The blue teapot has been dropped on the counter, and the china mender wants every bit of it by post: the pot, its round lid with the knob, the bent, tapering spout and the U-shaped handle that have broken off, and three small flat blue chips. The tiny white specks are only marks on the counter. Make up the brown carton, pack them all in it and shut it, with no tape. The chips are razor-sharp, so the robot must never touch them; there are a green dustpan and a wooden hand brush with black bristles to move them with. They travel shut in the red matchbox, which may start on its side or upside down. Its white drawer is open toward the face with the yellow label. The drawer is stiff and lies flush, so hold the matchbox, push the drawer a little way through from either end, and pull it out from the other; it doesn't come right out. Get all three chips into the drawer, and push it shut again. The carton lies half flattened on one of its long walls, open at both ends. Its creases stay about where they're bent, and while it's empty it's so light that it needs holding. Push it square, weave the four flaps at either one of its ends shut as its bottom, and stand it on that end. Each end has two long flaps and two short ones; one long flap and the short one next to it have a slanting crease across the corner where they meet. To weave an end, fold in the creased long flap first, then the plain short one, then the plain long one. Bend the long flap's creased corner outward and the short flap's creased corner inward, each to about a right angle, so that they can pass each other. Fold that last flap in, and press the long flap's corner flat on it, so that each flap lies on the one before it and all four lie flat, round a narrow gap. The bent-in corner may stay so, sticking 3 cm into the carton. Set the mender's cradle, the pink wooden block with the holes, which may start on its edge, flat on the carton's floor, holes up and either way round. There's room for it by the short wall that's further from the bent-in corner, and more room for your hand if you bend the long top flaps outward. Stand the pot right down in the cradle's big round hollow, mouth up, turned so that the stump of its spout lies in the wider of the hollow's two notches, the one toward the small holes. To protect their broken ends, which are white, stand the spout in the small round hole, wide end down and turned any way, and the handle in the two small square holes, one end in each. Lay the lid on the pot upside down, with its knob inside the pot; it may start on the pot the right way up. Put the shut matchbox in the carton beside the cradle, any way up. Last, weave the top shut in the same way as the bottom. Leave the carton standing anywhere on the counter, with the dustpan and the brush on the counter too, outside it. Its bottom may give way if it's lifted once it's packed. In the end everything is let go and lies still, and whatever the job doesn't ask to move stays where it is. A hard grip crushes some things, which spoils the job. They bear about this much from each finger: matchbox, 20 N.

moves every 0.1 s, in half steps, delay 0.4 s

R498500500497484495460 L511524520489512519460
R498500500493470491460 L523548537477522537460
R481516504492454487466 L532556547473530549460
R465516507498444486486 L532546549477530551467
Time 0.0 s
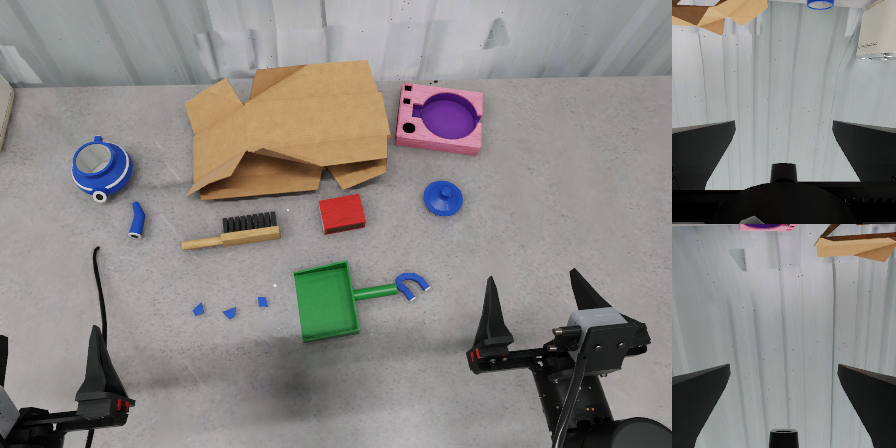C567 R555621289490508599401495490093 L430620273491510599401506490092

R460512509504446484495 L531544553479532554479
R464518511504450482500 L533544555479534554491
R468526512504452482500 L533548557476536555500
R472528516504452482500 L533552557476536555500
R471528522505446480500 L531558557474534557500
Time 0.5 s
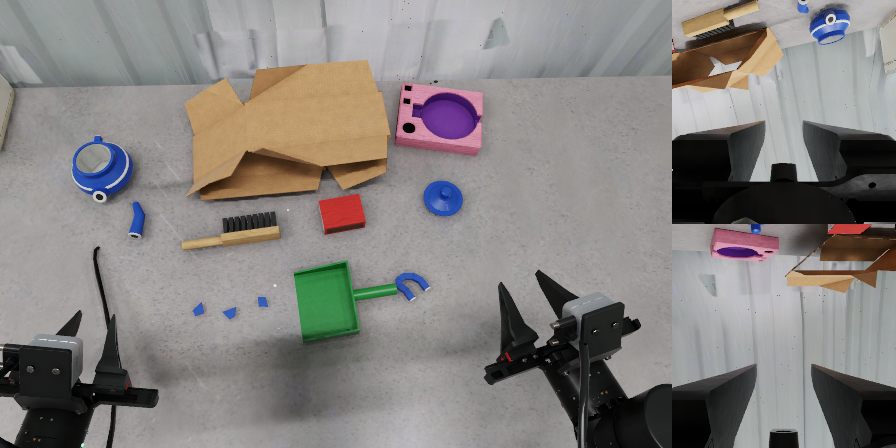C567 R553629290466520592406497466047 L435634281502531595403478510031

R470538526505440478500 L529562554472532557500
R464554525501434478500 L527564552470532556500
R461564521497430477500 L526568548468532556500
R461568519497430479500 L524570546468534558500
R462570515495430481500 L524570544466534558500
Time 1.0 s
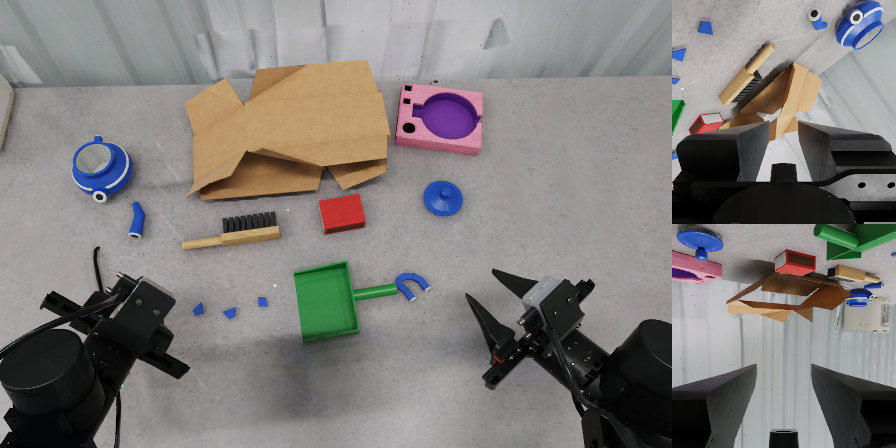C567 R545642292434532568429503430046 L444649295509557582431445546026

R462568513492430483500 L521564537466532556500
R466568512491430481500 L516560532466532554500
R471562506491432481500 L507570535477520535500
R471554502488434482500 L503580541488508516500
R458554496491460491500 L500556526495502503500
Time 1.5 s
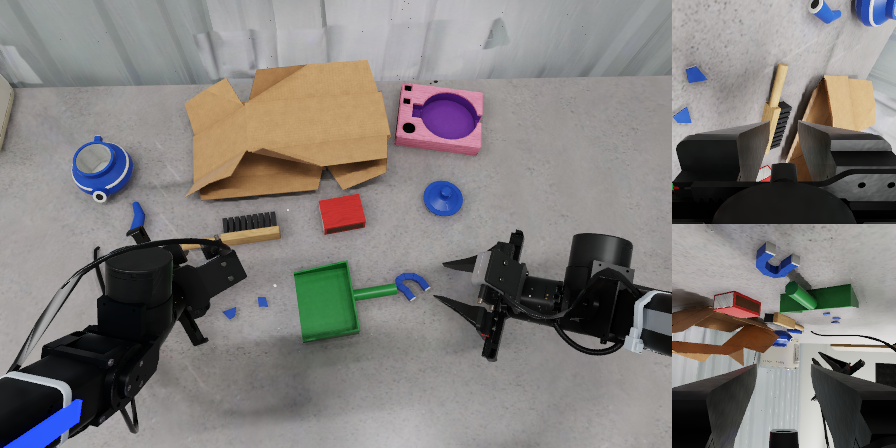C567 R537660298415548523476504403046 L451663307499577564473438574026

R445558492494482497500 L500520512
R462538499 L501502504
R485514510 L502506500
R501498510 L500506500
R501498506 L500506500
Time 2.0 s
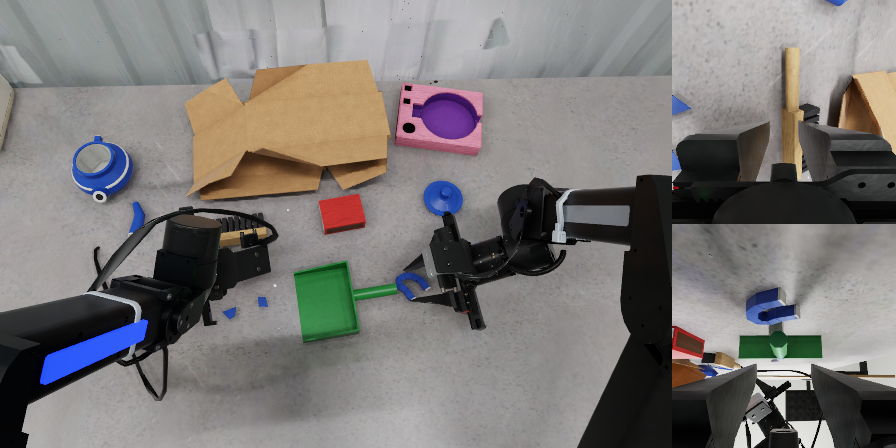C567 R529673298420558487516500401046 L452675314492582556488443582026

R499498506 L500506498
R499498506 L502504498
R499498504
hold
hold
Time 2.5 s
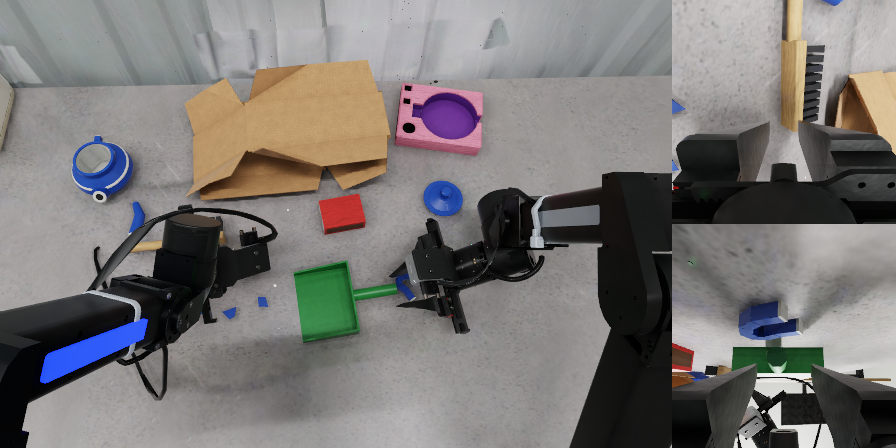C567 R526677298420559486517500401046 L452675315492582557488443581026

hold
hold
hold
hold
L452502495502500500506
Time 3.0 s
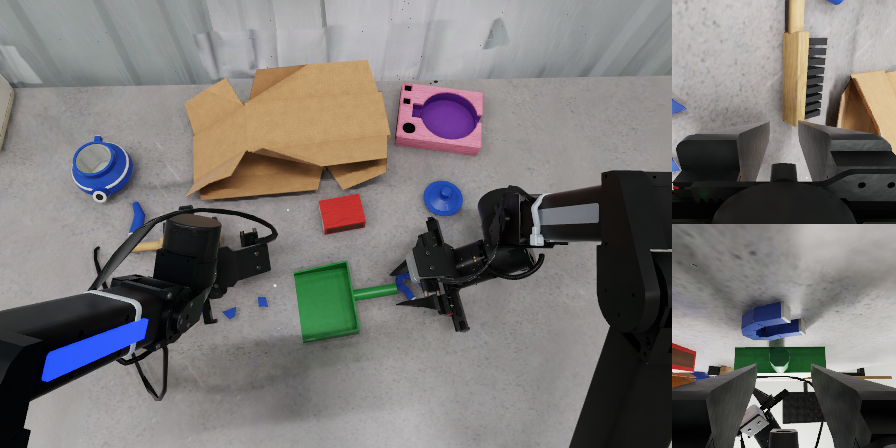C567 R526677298420558486516499401046 L452676314492582556488443581026

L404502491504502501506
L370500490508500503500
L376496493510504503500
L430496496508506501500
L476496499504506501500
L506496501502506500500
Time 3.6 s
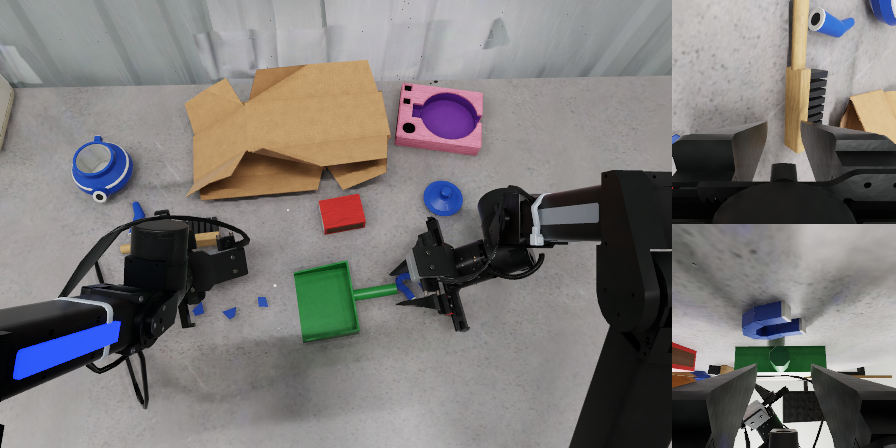C567 R525677298419558486516499401046 L440677313491582557487443581031

L504498501
L502498498
hold
hold
hold
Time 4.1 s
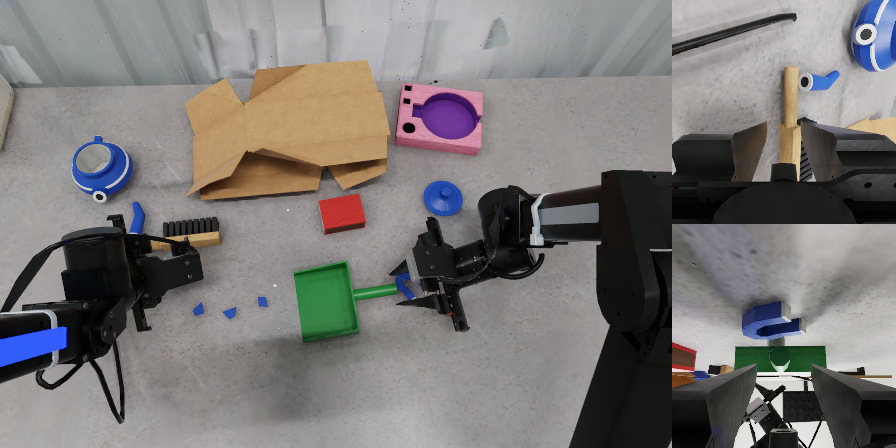C567 R525677298419558486516499401046 L428676312492580560489440579031

hold
R474512498 L497514522502500500500
R450524497502502502500 L496530542504502499500
R450526495 L497532540
R464522499 L496524528
R485510504 L498514516502500500494
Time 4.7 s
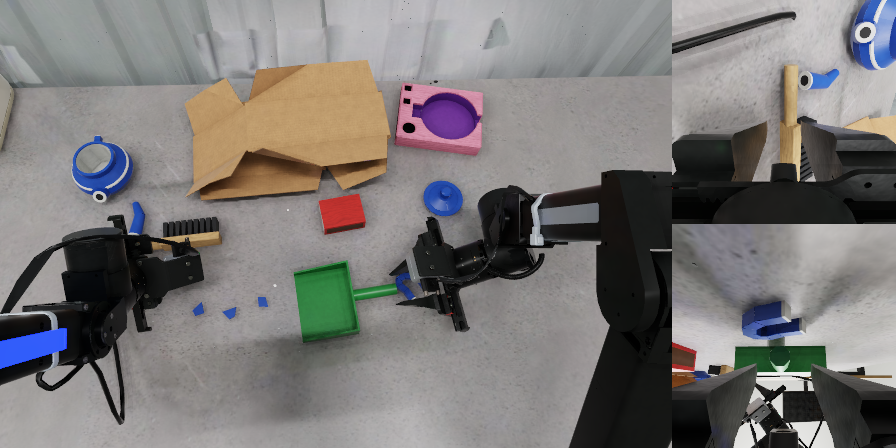C567 R525677299419558486516499401046 L428676313492579560490439579031

R492504501 L499508510502500500494
L499506506500500500489
L499506506500500500492
L499506504500500500495
L498504502
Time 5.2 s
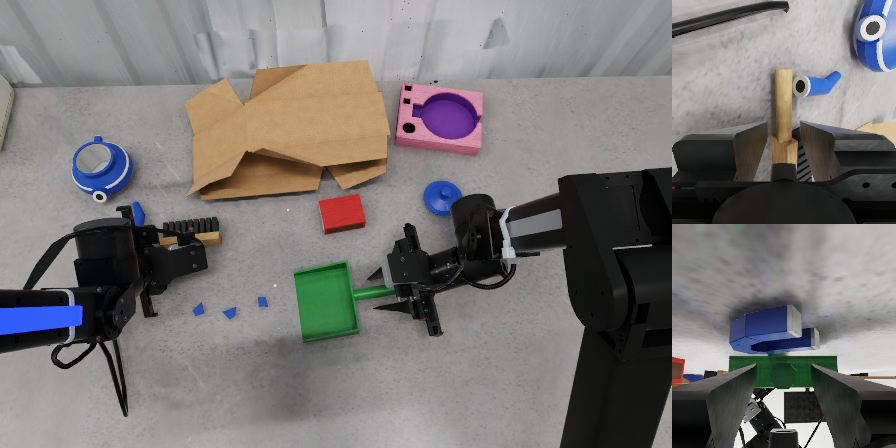C567 R517681298419557487516499401046 L428682319493578562490438578027

R500500498500500500460 L498502502500500500481
R500500500500500500460 L500502502500500500481
R500500500500500500467 L500502502500500500487
R500500500500500500484 L498502502500500500487
R500500500500500500484 L498502500500500500487
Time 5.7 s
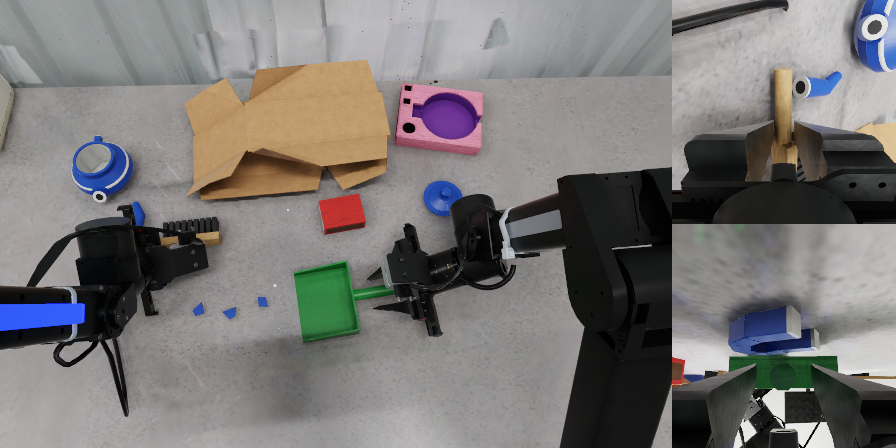C567 R517681298419557487515499401033 L428683320493578562490438578014

R500500500500500500484
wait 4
R488490498500502500490 L504476488
R476482499500504498490 L507452477
R464488501500508498490 L510454469488486484490
R459502504500510498490 L513472467476472468490
R475508505500508498490 L516490458466462455490
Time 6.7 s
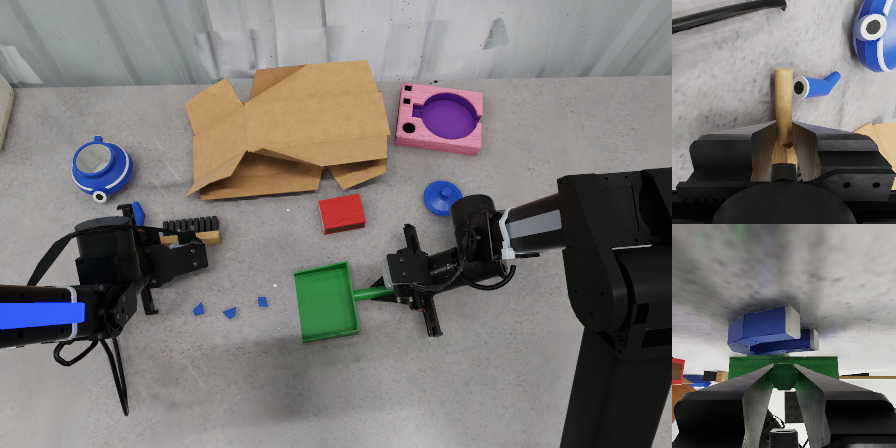C567 R517681298419557487515499401017 L428682320493578562490438578014

R491502509 L518492454462458450490
R503500508 L521490450462456450490
R503500505 L523488447460456450490
R503500505 L526488443461456448490
R501500504 L526486441463456448490
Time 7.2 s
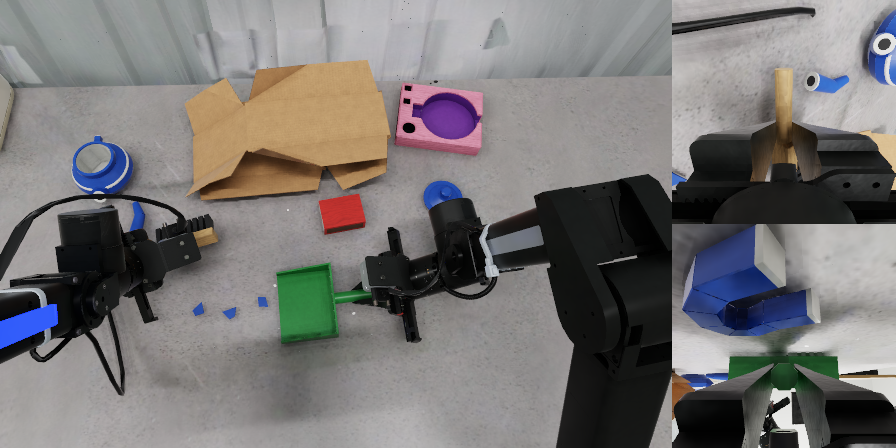C567 R510680296419557490511498401017 L429676312499587549467454582014

R501500504 L526484441463456448490
L528480443463456448490
L528480445465458449490
L530480446465458449490
L529482447462458450490
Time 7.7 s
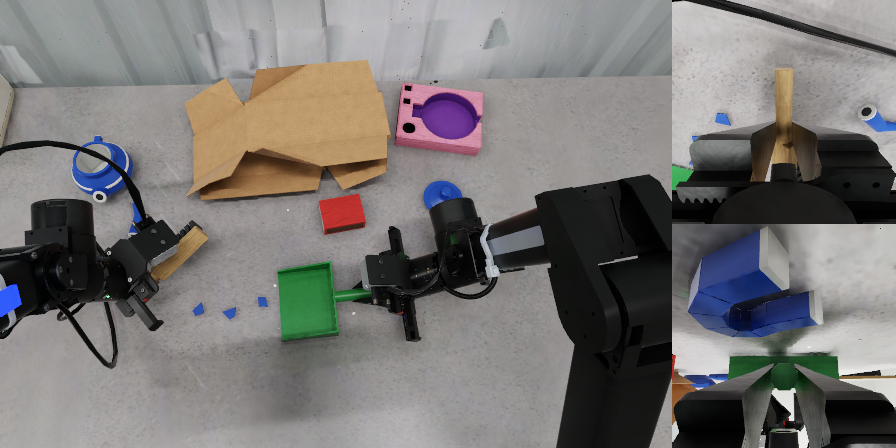C567 R510680297419558491510499401017 L433674299523595522428502569014

L529482447463458448490
L527482449463458448490
L527482453463458448490
L524486461462458450490
L523486463464460451490
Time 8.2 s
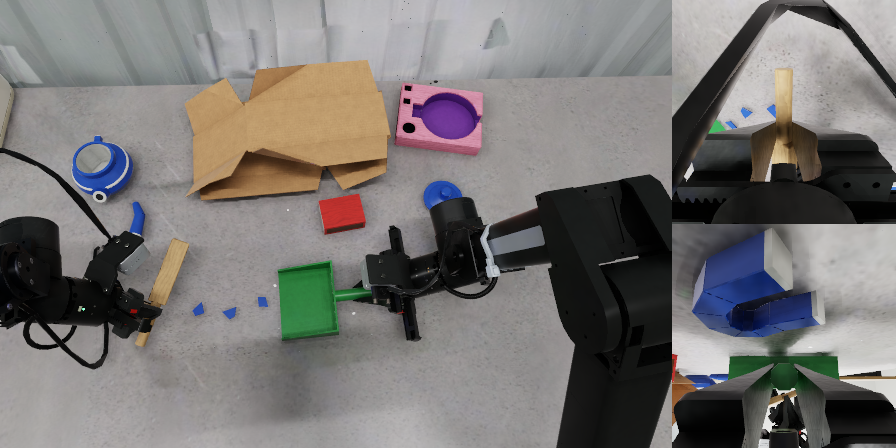C567 R510680297419558491510499401017 L438671287552585509419546535014

L519514466478474467490
L518540468490490483490
L512532484
L506508499
L503494505
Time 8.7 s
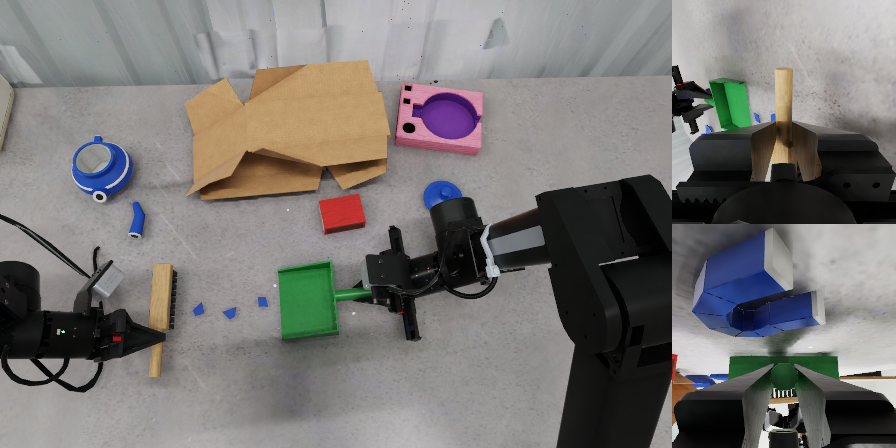C567 R510680297419558491510499401017 L441671277576565509435576495014

L504492501
L504492501
L504492501
L504492501
L502494500
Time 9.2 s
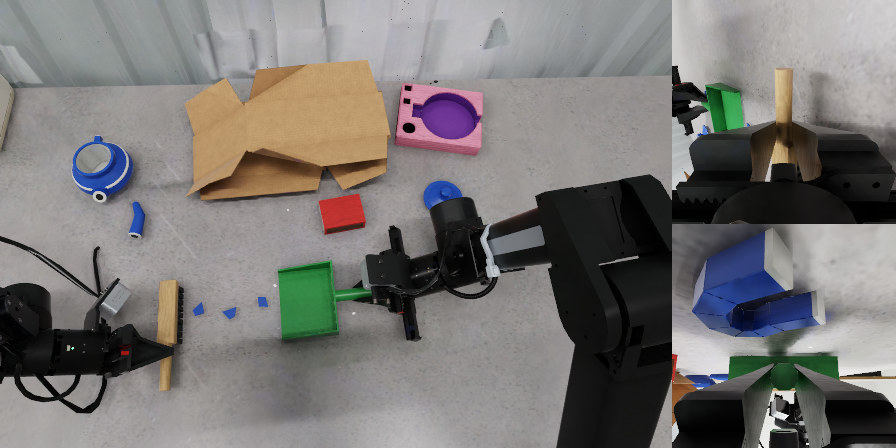C567 R510680297419558491510499401017 L442676275576564509436577493014

hold
hold
hold
hold
R500504502502500500490 L502506502500498502490
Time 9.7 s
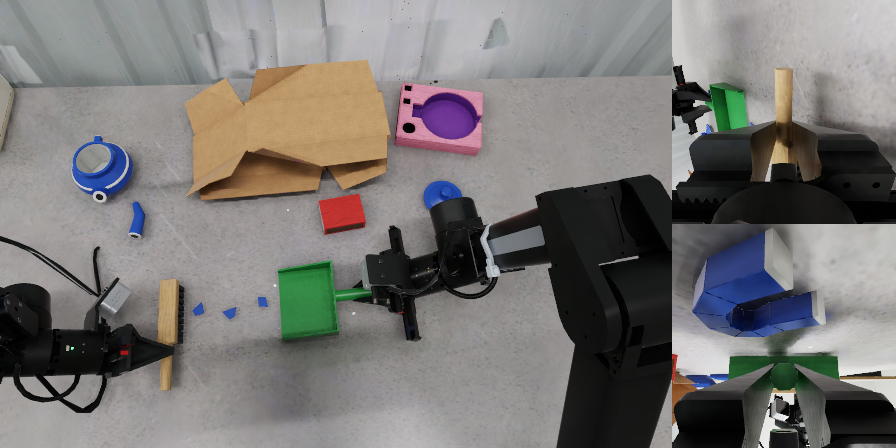C567 R510680297419558491510499401017 L443675275577563509437578494014

R499508504504500499490 L502510502497496504490
R499512504 L501514504497496506490
R500516502505500497490 L499516504495496505490
R498514500 L524514503495498505490
R500512498 L546510502495498503490
R502512498 L560506504
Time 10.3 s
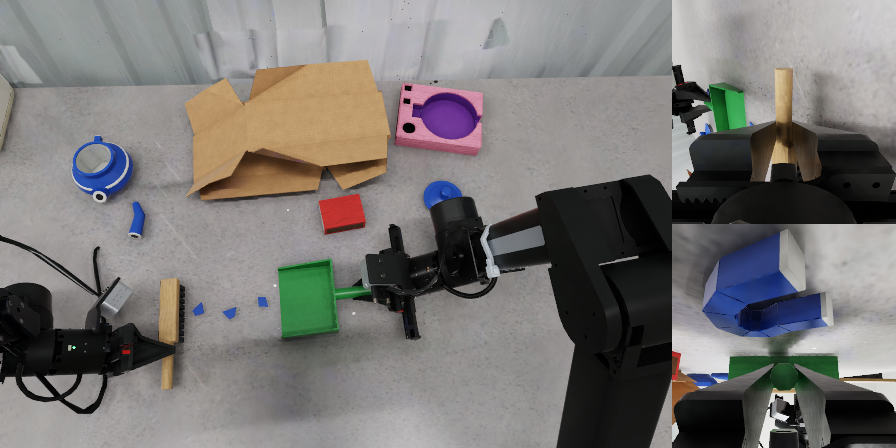C567 R510680298419558492510501401017 L443675276577563510437577493014

R502512498 L557504508
R502512498 L559504510
R504512499 L559504510
R504510499 L559504512
R504508499 L559504512
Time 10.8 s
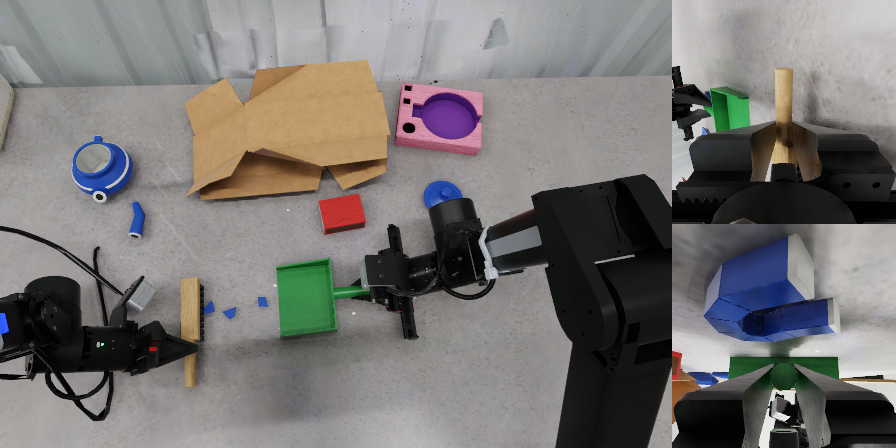C567 R509681298418557493510502401017 L452677276576565509436576492014

R504508499 L559504512
R504508499 L559504514
R504508499 L556504516
R504508499 L556506516501496504490
R504508499 L550504515501496504490
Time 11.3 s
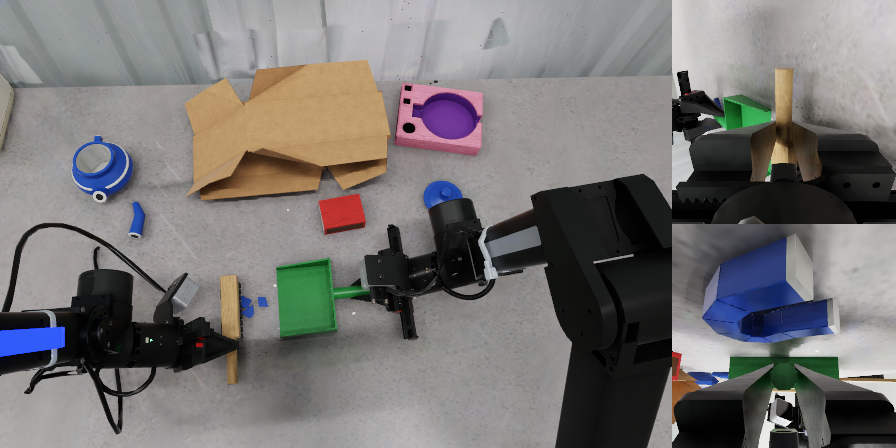C567 R509681298418557493510502400017 L467677277576564508436577492014

R502506498 L546504514501496504490
R502506498 L543504514501494504490
R502506498 L543504514501494504490
R502504498 L525504511501494504490
R502504498 L505506511501494504490
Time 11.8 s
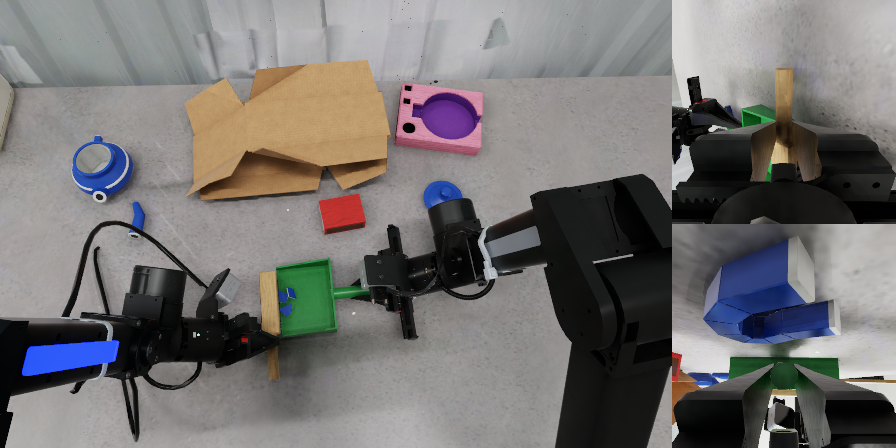C567 R509681298419558493510502400017 L482676279576564507436577492014

R502504498 L481488509501496504490
R502504498 L465470505503496505490
L439452502503498505490
L424446496
L403442487
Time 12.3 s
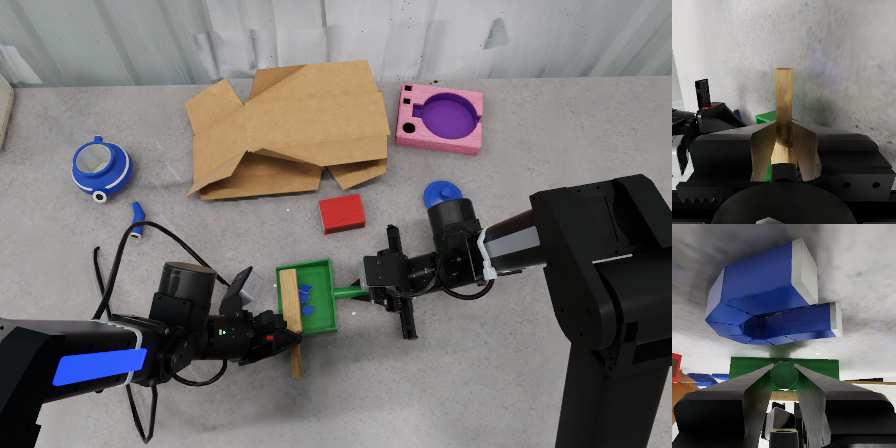C567 R509681298419558493510503401017 L488675279576564507436576490014

L395436484
L433460487
L477486489
L501502496
hold
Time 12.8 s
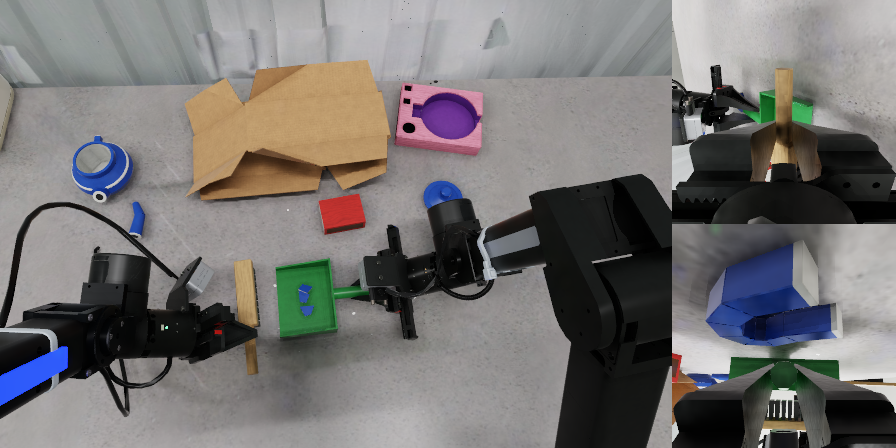C567 R509681298419558494510503401017 L471663279575565510436576489014

L499502504
L499500504
L499500504
hold
hold
